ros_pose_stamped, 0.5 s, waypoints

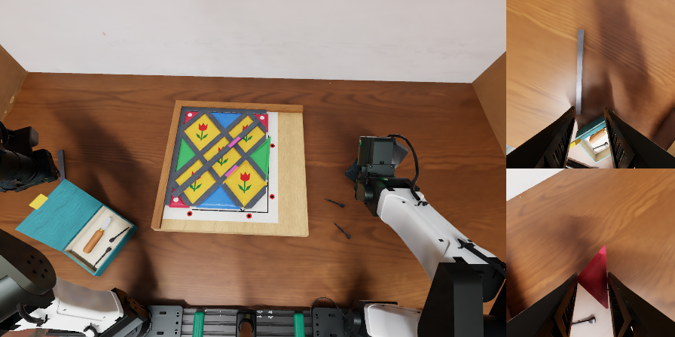R 361 -318 96, 53 -39 -75, -63 -78 -4, 39. L 311 482 143, 25 14 -96, 39 -92 -3, 38. Camera 48 -1 751, 43 -1 -90, 1 -100 2
right_pose: {position: {x: 0.3612, y: -0.3176, z: 0.0956}, orientation: {x: 0.880, y: -0.317, z: 0.339, w: 0.101}}
right_gripper: {position: 0.0394}
left_pose: {position: {x: 0.3107, y: 0.4820, z: 0.1432}, orientation: {x: -0.970, y: -0.197, z: -0.139, w: 0.045}}
left_gripper: {position: 0.0380}

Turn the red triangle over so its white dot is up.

right_pose: {position: {x: 0.3501, y: -0.3260, z: 0.0254}, orientation: {x: 0.914, y: -0.230, z: 0.324, w: 0.087}}
right_gripper: {position: 0.0289}
left_pose: {position: {x: 0.3352, y: 0.5326, z: 0.0771}, orientation: {x: -0.979, y: -0.182, z: -0.087, w: 0.018}}
left_gripper: {position: 0.0385}
